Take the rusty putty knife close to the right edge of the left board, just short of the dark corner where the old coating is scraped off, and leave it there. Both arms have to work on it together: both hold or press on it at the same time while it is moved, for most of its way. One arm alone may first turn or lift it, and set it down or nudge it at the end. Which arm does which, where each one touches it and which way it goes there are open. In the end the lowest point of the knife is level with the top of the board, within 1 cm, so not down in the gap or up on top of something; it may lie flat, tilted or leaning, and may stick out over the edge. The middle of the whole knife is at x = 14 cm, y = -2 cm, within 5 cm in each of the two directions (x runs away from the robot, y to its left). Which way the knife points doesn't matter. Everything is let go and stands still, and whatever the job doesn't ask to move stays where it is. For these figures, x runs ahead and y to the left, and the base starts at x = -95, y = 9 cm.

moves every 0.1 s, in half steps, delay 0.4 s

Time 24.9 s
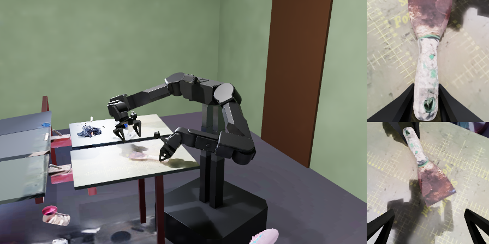C520 R434675668541582460430500428099e406645762 L472693647446583518531499595032e574662621

R529518486 L475492471500524503500
R528524488 L475496477501526501500
R527542492 L470500485501528501500
R527556495e508526491 L468504487501526501500
R520548499 L474504492503514500500
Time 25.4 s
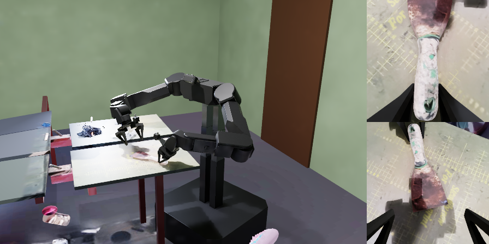C520 R437677665539583460429499429099e406644759 L472693641454584529553500584032e571657619

R513542501 L480502498
R508538500 L486500503
R510542501 L489502506
R510540501 L489502506
R508532500 L489502506
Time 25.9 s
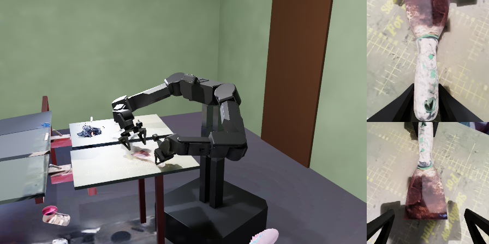C520 R441684663539583460430498428099e407647757 L470693637459582539569500572032e564655617

R508528500 L487500505
R507530501 L487500505
R507532501 L490502507
R509532503 L490502507
R509526503 L490500507
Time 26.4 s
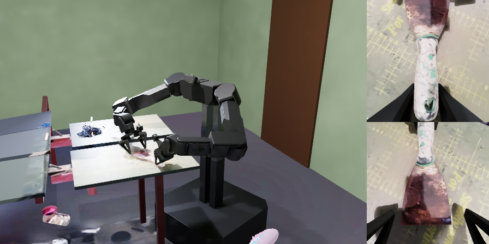C520 R441689663539583460430498428099e408650756 L469693637459582539569500572032e563655617

R510520501 L490500507
R507516501 L490500507
R507516501 L490500507
R507516501 L490500507
R507514501 L493502507
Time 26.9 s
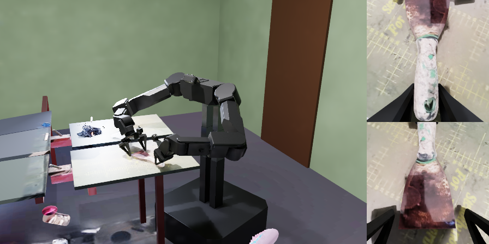C520 R441692663539583460430498428099e409651756 L469693637459582539569500572032e563655617

R508514500 L496502507
R510514501 L495500509
R509514503 L493498507
R509514503 L495500506
R509514503 L495500509
R509514503 L493500507
R509514503 L493500507
R507514501 L493500507
R506508500 L493500507
L495500506
L493500507
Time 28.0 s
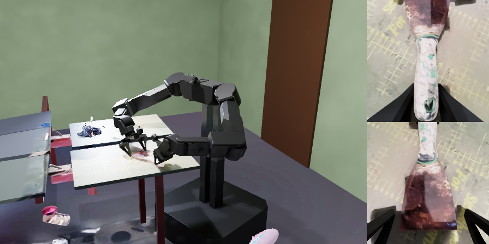C520 R441693663540583460430499428099e409652756 L469693637459583539569500572032e563655617

L496500507
L497500506
L497500506
L497500506
L497500506
